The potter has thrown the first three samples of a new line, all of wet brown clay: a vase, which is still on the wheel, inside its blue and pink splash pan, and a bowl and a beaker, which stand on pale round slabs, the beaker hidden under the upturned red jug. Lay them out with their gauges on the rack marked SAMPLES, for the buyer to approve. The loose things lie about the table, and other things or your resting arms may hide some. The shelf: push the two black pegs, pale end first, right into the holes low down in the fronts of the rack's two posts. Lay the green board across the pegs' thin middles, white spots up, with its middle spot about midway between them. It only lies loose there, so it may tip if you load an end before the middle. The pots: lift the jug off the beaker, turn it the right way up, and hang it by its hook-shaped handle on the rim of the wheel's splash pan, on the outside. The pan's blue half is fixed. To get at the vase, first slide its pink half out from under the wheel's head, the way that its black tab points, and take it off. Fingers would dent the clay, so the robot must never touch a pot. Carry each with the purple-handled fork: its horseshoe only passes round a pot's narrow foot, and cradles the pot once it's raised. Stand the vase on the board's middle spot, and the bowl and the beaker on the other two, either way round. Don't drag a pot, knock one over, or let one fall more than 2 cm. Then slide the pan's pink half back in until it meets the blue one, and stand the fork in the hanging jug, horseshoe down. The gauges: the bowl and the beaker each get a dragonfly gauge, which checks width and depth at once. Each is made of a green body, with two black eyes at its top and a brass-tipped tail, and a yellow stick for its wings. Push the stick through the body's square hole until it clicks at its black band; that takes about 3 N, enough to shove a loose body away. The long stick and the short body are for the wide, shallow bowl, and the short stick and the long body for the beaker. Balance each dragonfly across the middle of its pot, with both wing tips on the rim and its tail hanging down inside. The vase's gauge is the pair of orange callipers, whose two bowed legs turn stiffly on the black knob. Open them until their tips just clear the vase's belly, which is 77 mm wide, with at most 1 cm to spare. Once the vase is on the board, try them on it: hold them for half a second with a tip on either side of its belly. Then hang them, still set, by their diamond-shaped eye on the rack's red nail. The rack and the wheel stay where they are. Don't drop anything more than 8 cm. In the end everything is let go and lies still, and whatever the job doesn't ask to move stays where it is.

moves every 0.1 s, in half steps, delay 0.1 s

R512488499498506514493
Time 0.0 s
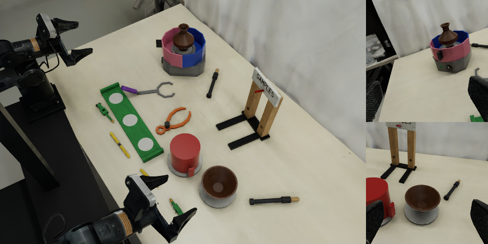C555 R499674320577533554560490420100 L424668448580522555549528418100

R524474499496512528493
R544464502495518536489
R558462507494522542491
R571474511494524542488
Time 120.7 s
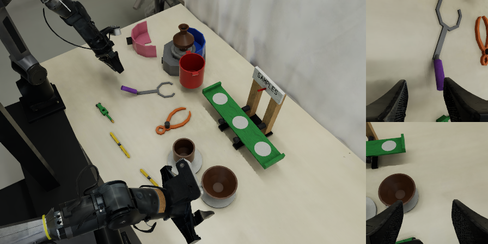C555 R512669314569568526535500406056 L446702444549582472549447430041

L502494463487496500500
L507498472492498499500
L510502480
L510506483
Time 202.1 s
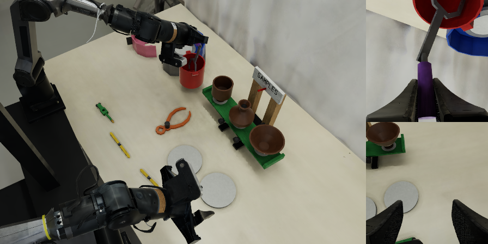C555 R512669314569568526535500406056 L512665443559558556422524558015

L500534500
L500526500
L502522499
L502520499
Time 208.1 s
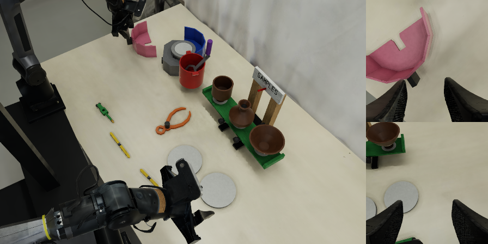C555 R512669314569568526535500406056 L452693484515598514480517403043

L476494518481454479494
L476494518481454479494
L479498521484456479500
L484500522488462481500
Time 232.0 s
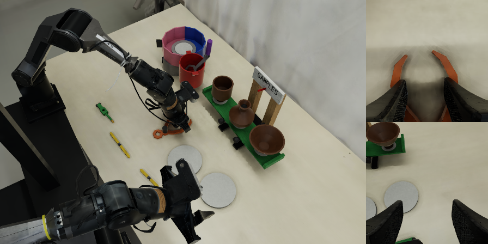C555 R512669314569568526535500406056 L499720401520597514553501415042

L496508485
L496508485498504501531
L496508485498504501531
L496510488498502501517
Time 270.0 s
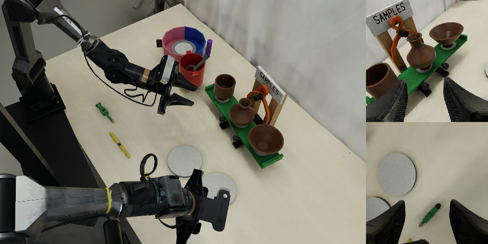C555 R511688314528594520474528408051 L508677394591538486476522406040

R491514502506516521500 L442526483496520508500
R492514503506518521494 L441524482494520509500
R490516503506520521494 L433526481494522509500
R488520504505522524500 L420530480494524512500
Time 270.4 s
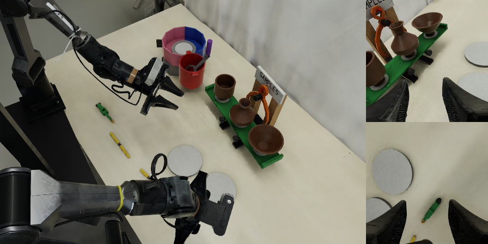C555 R510690315520596520463527411047 L497681393587543474463521409039

R490514503504518519500 L438524482496518511500
R490514503504518519500 L437524480496518511500
R490516503506520521500 L431524482495520514500
R488518504507522525500 L417530480495524516500
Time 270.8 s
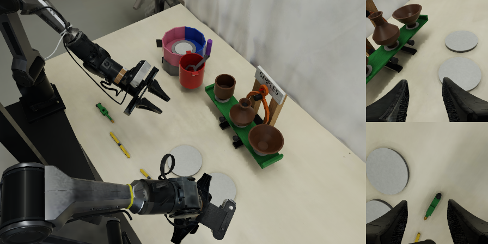C555 R509693315514597521452525416045 L486684391581547465452518414039

R490512503504518519500 L436524481495518514500
R491512504504518519495 L436526481495518514500
R488514504504520522495 L430528483495518514500
R486518505505524526500 L416532481495520516500
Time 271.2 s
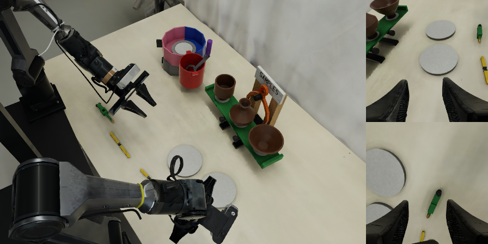C555 R508695315507597521442522421042 L475688389573552456442515420039

R488512504503518520500 L434524482495516514500
R488512504503518520500 L434524485496516515494
R486514505504520522500 L426526486496518515494
R485518506504524525500 L412534484497522520500
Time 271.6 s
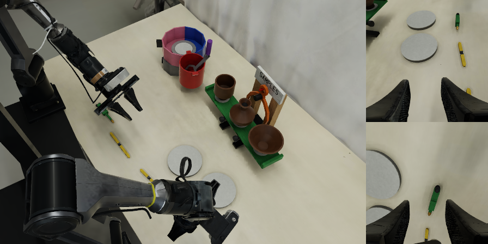C555 R507697316500598522433516428041 L464691388565557450433511426035

R486512505503518520500 L434528485496516515500
R488514504502516519500 L442530489498514517500
R488514504502516519500 L446532491499512516500
R486516505500516520500 L444536492499512516500
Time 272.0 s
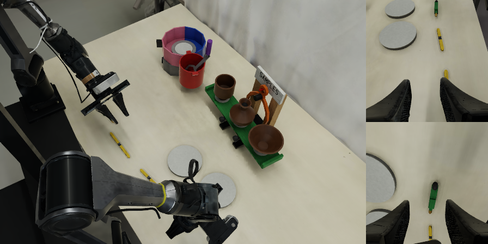C555 R506700317493597523425510434041 L454695387556562444426507434033

R486514505502516519500 L450532493499510516500
R486510505502512516500 L457528493498508514500
R486514505501508512495 L468530494498506511500
R486516505500506510495 L478532494497504510500
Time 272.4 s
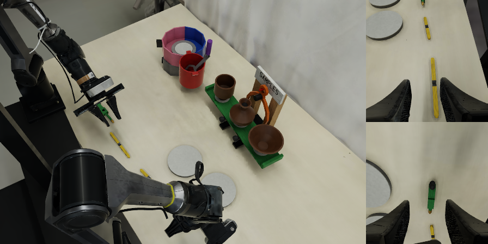C555 R505702317488596524421505439040 L448699387550565443422504438033

R488518504499506508500 L484532495497502510500
R488520504500506507500 L486528495496500508500
R486520505500504507500 L489526496496500508500
R486520508500502507500 L489528496498500507500
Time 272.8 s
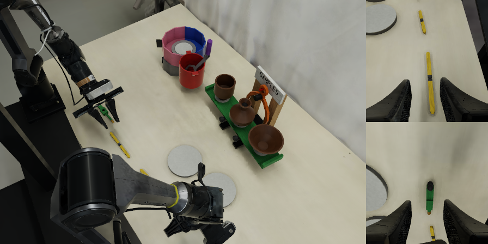C555 R504704317486596524419503441036 L446702387547566442421504439033

R485518506500502507500 L489526496498498507500
R488514504499502506500 L489520496498498507500
R488510504 L489514496496498508500
R490506503 L489510496496498508500
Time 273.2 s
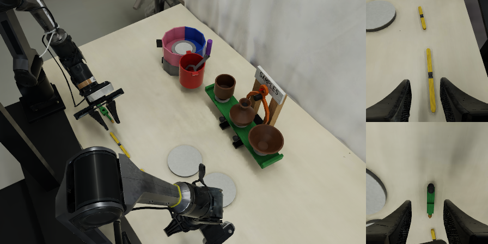C555 R504706318486596523419502442036 L446704387547567442420504440033

R488506501 L488510494496498508500
R488504501 L490510493496498508500
R488504501 L488510494496498508500
R488504501 L489510496496498508500
R488504501 L489510496496498508500
R488504501 L488510494496498508500
R488504501 L490510493496498508500
R491504502 L488510494496498508500
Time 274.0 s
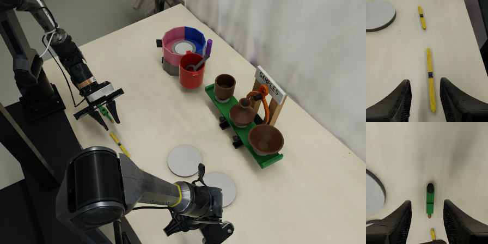C555 R504707318485596523419501442036 L446704387547567442420504440033

R496502501 L489510496496498508500
L489510496496498508500
L488510494496498508500
L491508494496500505500
L495506496498500504500
L495506496
L495506496
L494506495
L494506495
L494506495
L494506495
L494506495
L494506495
L494506495
L494506495
L494506495
L495506496
L496504498
L496504498
L495506496
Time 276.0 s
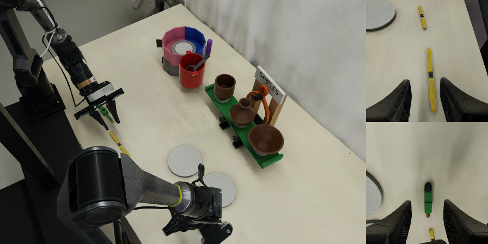C555 R503707318484596523419500442036 L446704387547567442420504440033

L495504496
L496504498
L496504498
L496504498
L496504498
L496504498
L492508496496498505500
L490510493495498506500
L490510493495498506500
L492508496496498505500
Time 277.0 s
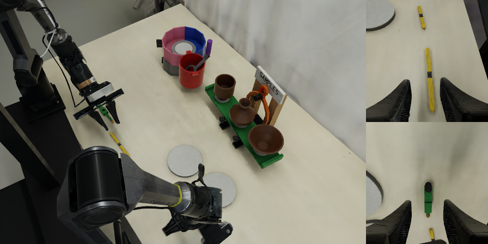C555 R503707318484596523419500442036 L446705387547567442421503439033

L492506496
L493506498
L493506498
L493506498
L493506498
L493506498
L493506498
L493506498
L495506496
L496504498
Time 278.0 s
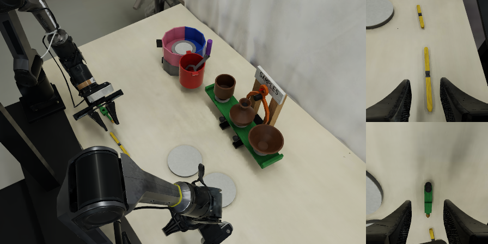C555 R503707318484596523419500442036 L445705387546567442421501439033

hold
hold
hold
L488500507505500506500
L476498518510502510500
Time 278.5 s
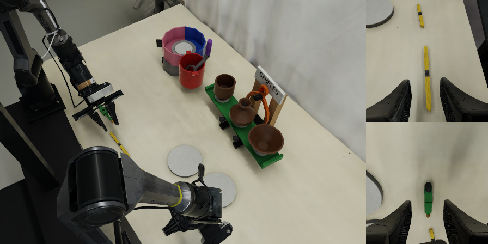C555 R503707318484596523419500442036 L445706387546567442421501438033

L472502529515500514500
L473506533517500512500
L480508533516498511500
L487506530513498508500
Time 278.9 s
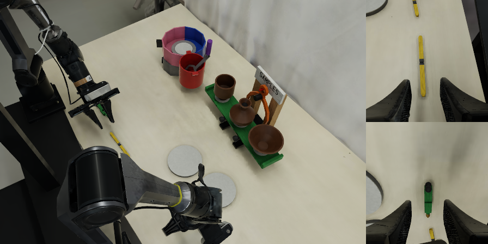C555 R503707318484596523419500442036 L441706390541573445420499440033

L496508518511498504500
L503510508507500500500
L511510502
L510514497
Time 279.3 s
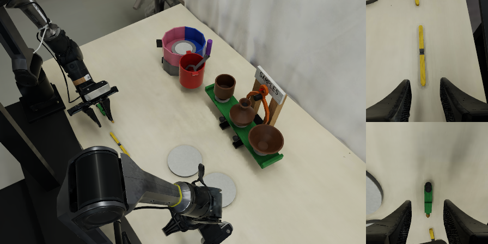C555 R503707318484596523419500442036 L439707392539576448421499439033

L509512496
L507508500
L506504501
L504502502
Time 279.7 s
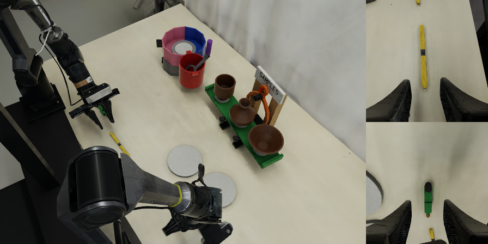C555 R503707318484596523419500442036 L440709391539576449421500439033

hold
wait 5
L504500502
hold
L504500502
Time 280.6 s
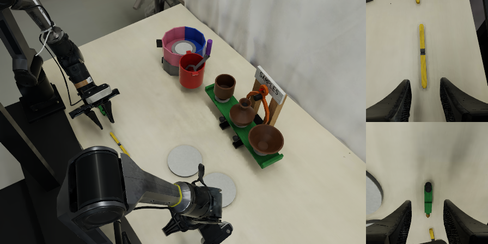C555 R503707318484596523419500442036 L440709391539577449421500439033

L504500502
R495520506 L516512488
R492536509 L526522478499498498500
R494536509 L526520478
R499536508 L524520482
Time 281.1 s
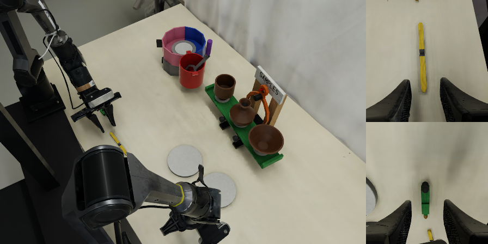C555 R501710319482596523418498442036 L442712389538577450421500439033

R499532508 L520518483
R496530508 L517518482
R499526506 L516514485
R501524504 L516510485
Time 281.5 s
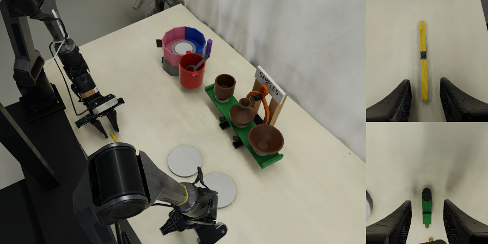C555 R501715320482596523418499443036 L443717387538578450421500439033

R500518503 L513506488498502497500
R500518503 L513504488
R500518503 L513506488
R500518503 L515506486
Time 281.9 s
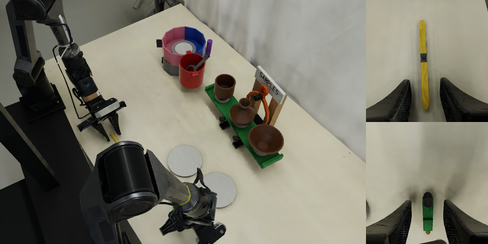C555 R501718321483596524418499443036 L445719386538578450421500439033

R500512500 L513502490
R500508500 L510496493
R500504497 L505496496
R500504497 L503498498
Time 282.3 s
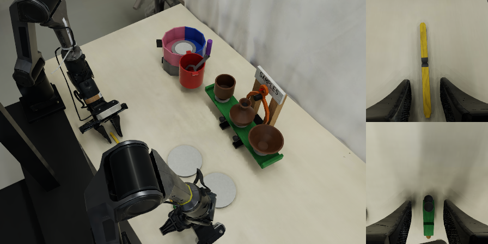C555 R500719322483596524418500443036 L446720385539577449421500439033

R500504497 L503498498
R500504497 L503496498
R500504497 L503496498
R500504497 L503498498
L503498498
L503496498
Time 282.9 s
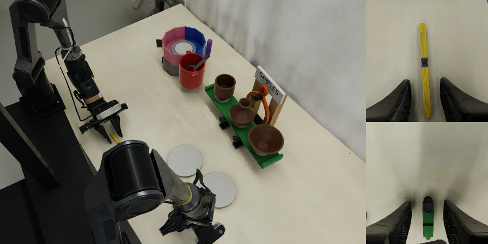C555 R500720321483596524418500442036 L446720385539577449421500439033

L503496498
L503498498
L503498498
L503498498
L503496498
L503496498
L503498498
R497500500499502498464 L503498498499500498466
R500500500499502498464 L503498498499500498466
R499500498498502501479 L503498498499500498482
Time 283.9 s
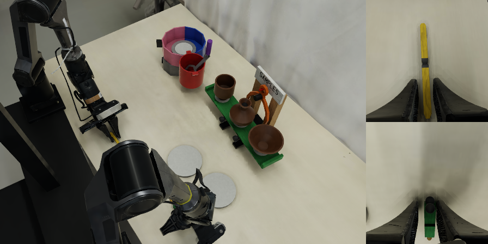C555 R501720322485596524418501442016 L446720385539577449421500439012

R499500498498500501489 L502498499499500498494
R496500498498500501489 L502498499499500498494
R493500498500500503489 L502498499499500498494
R493500498
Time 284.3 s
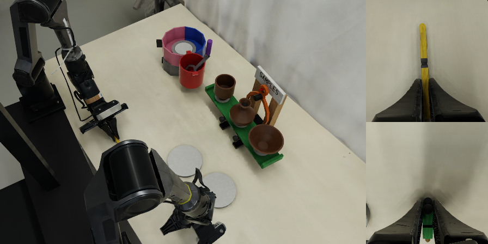C555 R501720322485596523418501443012 L446720385539577449421500439007

R495500496
R495500496
R493500498
R493500498
R493500498
R495500496
R495500496
R493500498
R493500498
R493500498
R495500496
R495500496
R490482493498500504490 L498476501
R483462490496502508490 L498452504501498502493
R488432517503508508490 L506432495494488505494
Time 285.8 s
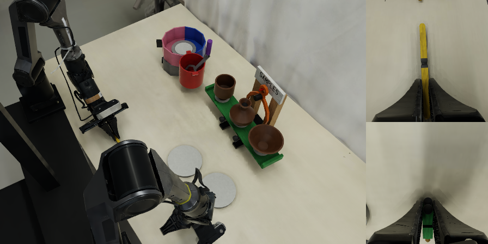C555 R501719322485596523418501443012 L447718384540576449421501439007

R500412543512514506490 L512424486486478508494
R509422568518518504490 L521434479479472509493
R510438580521520504490 L527446477478470507494
R508454580521520504490 L526458478479474506493
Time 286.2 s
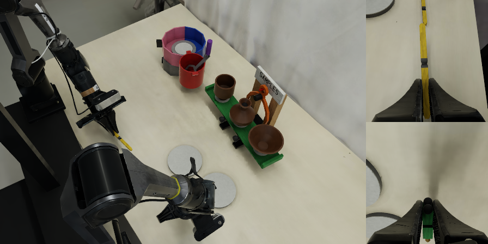C555 R500709328483594529414501449012 L448707382543573447429492431007

R507456582522522506490 L527464479478474504493
R507452585525522506490 L528466481476472505493
R504452582526520508490 L528466481475472504493
R503448583526518508490 L529462478475474504494
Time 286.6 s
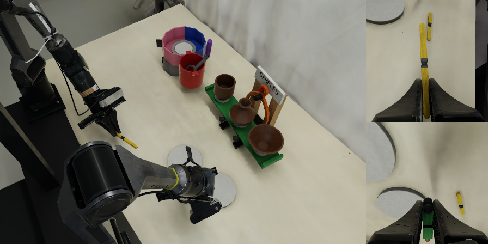C555 R500704340484590541409503459012 L451703379547570446440481423007

R500446586526518511490 L527460477474474502493
R499446581526518511490 L526462478475476504493
R496442581526518511490 L527462479474476502493
R494438582527516512490 L527460479472476503493
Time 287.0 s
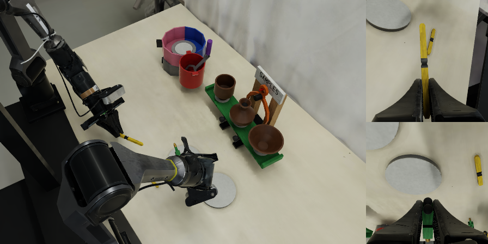C555 R500698353485583553405502469012 L454700376552565445452469418007

R495440576527514512490 L526460481474478502493
R500438576527514509490 L527456479471474505493
R501436574526514508490 L527452477466472505493
R503450553519510506490 L529450475462470506493
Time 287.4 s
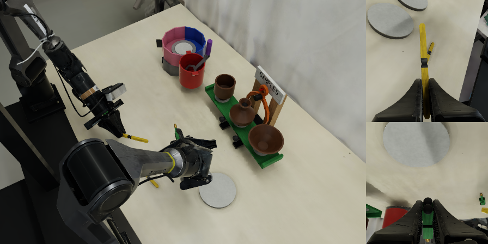C555 R499691364485575564403500477012 L456696374557560444465456417007

R506464531511506502490 L527448477460468507493
R508476514507502500490 L527448479459468509493
R507480510 L527446479459468509493
R507480510 L526446481458470507493
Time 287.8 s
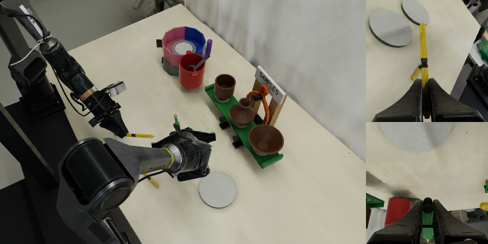C555 R498688368485572568402498480012 L460691371563553444484439423007

R507480510 L524448482458472507493
R506480508 L525448483458472507493
R506480508 L526448485456472508493
R506482508 L533456490465476507493
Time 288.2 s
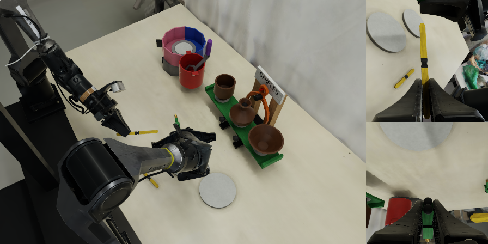C555 R498688368485572568402498480012 L463686369570546445501423436007

R506482508 L538464497472482503493
R506480508 L536472498480486503493
R506482508 L527480499486492501493
R506482508 L524488502493494500493
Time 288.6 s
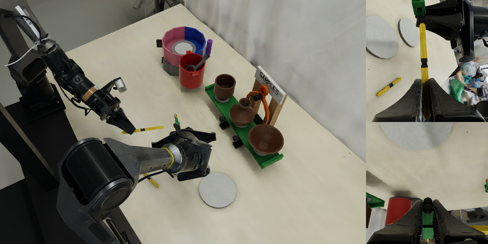C555 R498688368485572568402498480012 L467682368574541446509415448007

R506482508 L524492502
R506482508 L524492499
R506482508 L523494500
R505484506 L523494500
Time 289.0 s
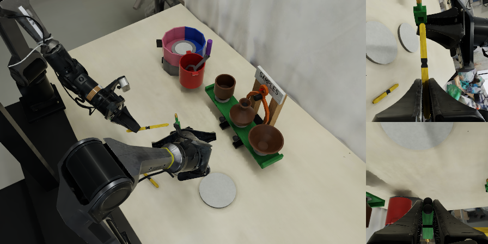C555 R499688369485572568402499480012 L471681369575540448511414451007

R502486503 L517494500
R500490503 L512496499
R498494501 L506498498
L506498498
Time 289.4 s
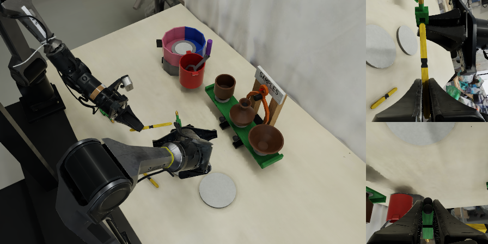C555 R499686370486571569402500480012 L472681369575539447511413451007

L505498496
L505498496
L503498498
L503498498
L505498496
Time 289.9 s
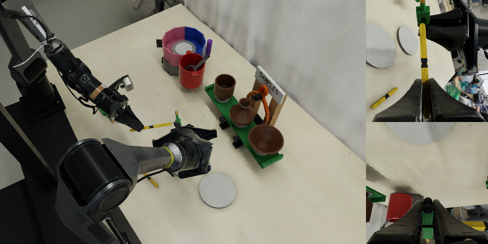C555 R499686370486570570402500480012 L473681369575540447511414451007

L505498496
L503498498
L504496499
L504496499
L505496496
L505496496
L505496496
L505496496
L503496498
L503498498
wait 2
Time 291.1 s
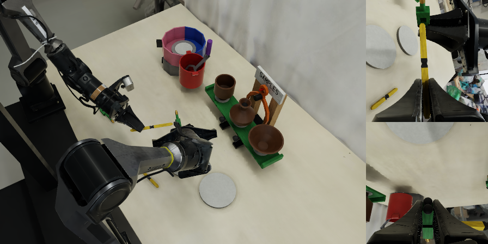C555 R499686370485570570402500480012 L473681369575540447511414451007

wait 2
L504500499
L509500498
L512502499499498498493
L513502500
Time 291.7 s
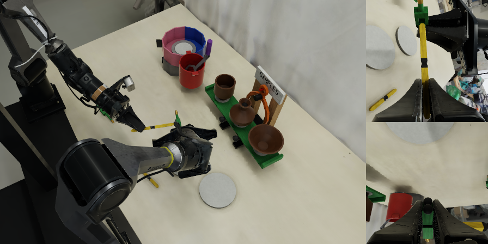C555 R499686370485570570402500480012 L474681369575540447511414451007

L508500501
L508494501
L506492501
L503494500
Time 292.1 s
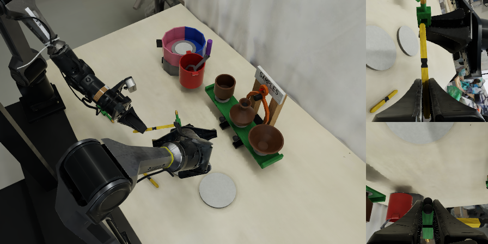C555 R499686370485570570402500480012 L475682369575540447511414451007

L503496500
L503494500
L503494500
L503494500
L503494500
L503494500
L503494500
L503496500
hold
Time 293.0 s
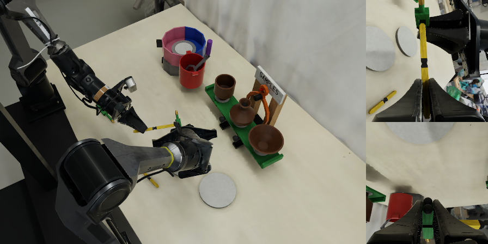C555 R499686370485570570402500480012 L475681369575539447511414451007

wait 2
L505498504
L506498505
L508498504
L507500502
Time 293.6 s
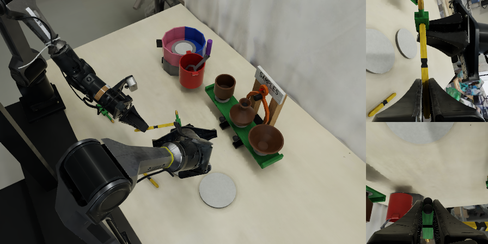C555 R499686370486570570402500480012 L476681369576539448511413451007

L506500501
hold
hold
hold
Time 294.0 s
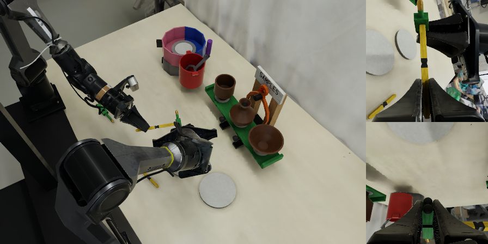C555 R499686370486570570402500480012 L477681369576539447510414451007

hold
L504500505
L509502508500498500493
L514500509
L516500508
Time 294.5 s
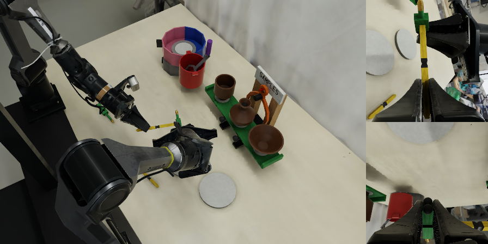C555 R499686370486570570402500480012 L477681369575539447510414451007

L518500511
L521502511
L525502513501496502493
L528502514
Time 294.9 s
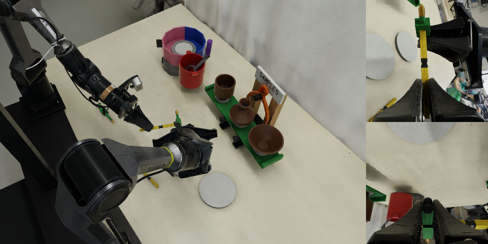C555 R499686370486570570402500480012 L480681370575539447510414450007

L530502513
L528500511
L528498511500498500493
L529498508
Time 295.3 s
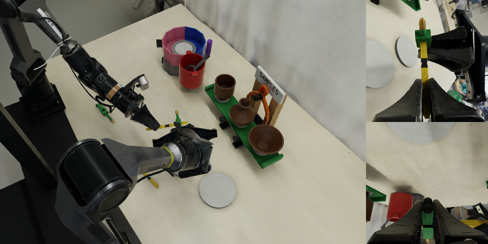C555 R499686370486570570402500480012 L484681370576539448510414450007

L529498508
L525498506
L519498506
L516498505
